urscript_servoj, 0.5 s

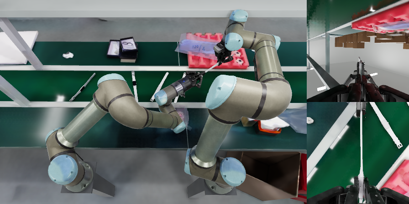R joints 73 -72 84 -102 -90 39, 627 -420 233, 0 0 -100, 81 58 0, 10. L joints 27 -36 86 -230 -83 1, 543 -309 228, 58 -82 0, 82 58 0, 4. Camera -161 -36 1083, 51 1 -86, 1 -100 -1
servoj([1.2813, -1.2584, 1.4638, -1.7813, -1.5775, 0.6803]) # right
rq_move(225) # right
servoj([0.4737, -0.6365, 1.5063, -4.0212, -1.4405, 0.0089]) # left
rq_move(245) # left

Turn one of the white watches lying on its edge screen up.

servoj([1.2813, -1.2534, 1.4497, -1.7660, -1.5791, 0.6857]) # right
rq_move(106) # right
servoj([0.4742, -0.6366, 1.5076, -4.0181, -1.4417, 0.4126]) # left
rq_move(255) # left
